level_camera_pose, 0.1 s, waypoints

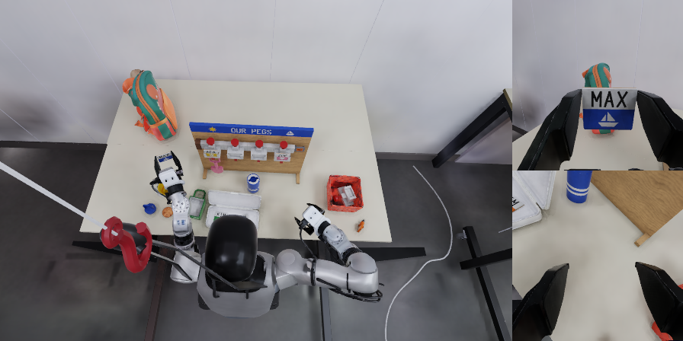R 178 967 329, -50 53 68, 68 -24 69, 60. L -297 811 466, -37 -23 90, 92 0 38, 47. Camera 1069, 1 89 46, 100 -1 0
R545742332450553568568476569060 L426703366463477590592500538047

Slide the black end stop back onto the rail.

R550745329452562561564477574060 L426703366463477590592500538002
